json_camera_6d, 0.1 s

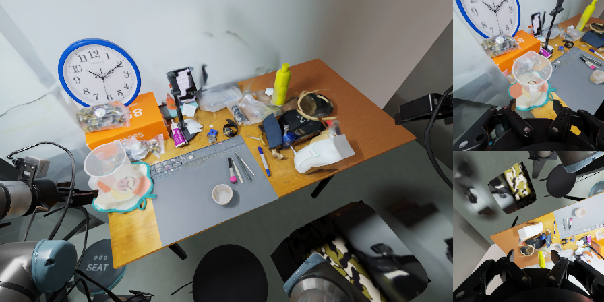R 376 -61 417, 4 12 99, -100 1 4, 88. L -412 111 621, 14 7 99, 96 23 -15, 88. Camera 750, -2 -58 -82
{"right": {"position": [0.376, -0.061, 0.417], "rotation": [0.008, 0.993, -0.118, -0.999, 0.013, 0.041], "gripper": 0.088}, "left": {"position": [-0.412, 0.111, 0.621], "rotation": [0.238, -0.971, 0.035, 0.961, 0.230, -0.151], "gripper": 0.088}}

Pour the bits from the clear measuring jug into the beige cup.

{"right": {"position": [0.376, -0.061, 0.417], "rotation": [0.008, 0.993, -0.118, -0.999, 0.013, 0.041], "gripper": 0.088}, "left": {"position": [-0.413, 0.113, 0.624], "rotation": [0.200, -0.979, 0.037, 0.970, 0.193, -0.149], "gripper": 0.088}}
